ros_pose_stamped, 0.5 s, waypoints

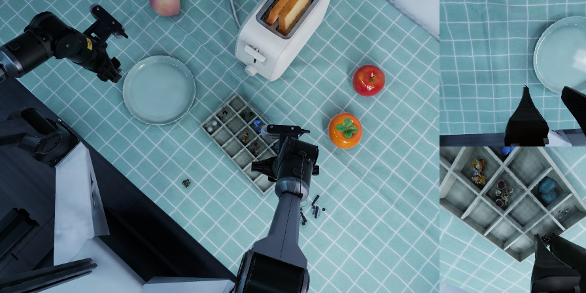R 295 -166 41, -4 -3 -100, 62 -79 -1, 17. L 214 289 122, 23 -1 -97, -4 -100 0, 49. Camera 113 -146 1030, 14 13 -98, 66 -75 -1
right_pose: {position: {x: 0.2945, y: -0.1660, z: 0.0413}, orientation: {x: 0.945, y: 0.325, z: -0.024, w: 0.005}}
right_gripper: {position: 0.0165}
left_pose: {position: {x: 0.2143, y: 0.2887, z: 0.1221}, orientation: {x: 0.993, y: -0.020, z: 0.115, w: 0.002}}
left_gripper: {position: 0.0486}

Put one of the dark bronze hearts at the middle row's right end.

right_pose: {position: {x: 0.2973, y: -0.1630, z: 0.0447}, orientation: {x: 0.945, y: 0.327, z: -0.016, w: 0.002}}
right_gripper: {position: 0.0000}
left_pose: {position: {x: 0.2142, y: 0.2887, z: 0.1220}, orientation: {x: 0.993, y: -0.020, z: 0.115, w: 0.002}}
left_gripper: {position: 0.0499}
